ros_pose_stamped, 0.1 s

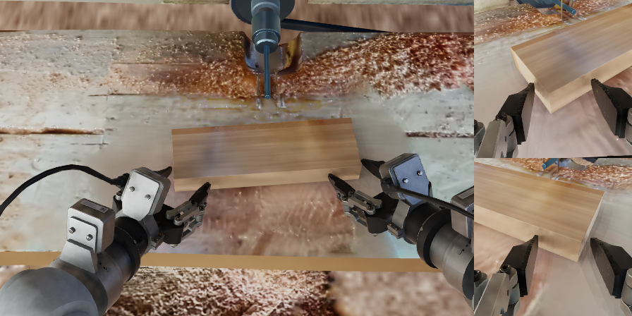R 650 -155 17, 78 44 -44, 49 -87 1, 51. L 637 54 18, 81 -40 -44, -44 -90 0, 51. Camera 107 -8 814, 58 0 -82, 0 -100 0
right_pose: {position: {x: 0.6503, y: -0.1553, z: 0.0169}, orientation: {x: -0.820, y: -0.220, z: -0.511, w: 0.131}}
right_gripper: {position: 0.0507}
left_pose: {position: {x: 0.6372, y: 0.0540, z: 0.0176}, orientation: {x: 0.826, y: -0.191, z: 0.517, w: 0.122}}
left_gripper: {position: 0.0514}

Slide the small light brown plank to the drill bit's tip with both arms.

right_pose: {position: {x: 0.6598, y: -0.1487, z: 0.0179}, orientation: {x: -0.826, y: -0.193, z: -0.516, w: 0.119}}
right_gripper: {position: 0.0505}
left_pose: {position: {x: 0.6645, y: 0.0594, z: 0.0160}, orientation: {x: 0.820, y: -0.218, z: 0.512, w: 0.136}}
left_gripper: {position: 0.0504}
